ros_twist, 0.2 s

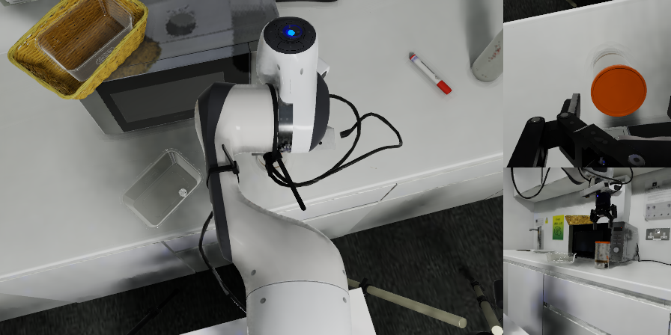R 480 -142 193, 0 -1 -100, 16 99 -1, 87. Camera 140 -8 1050, 31 -7 -95, -22 -97 0

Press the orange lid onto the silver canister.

finished: true
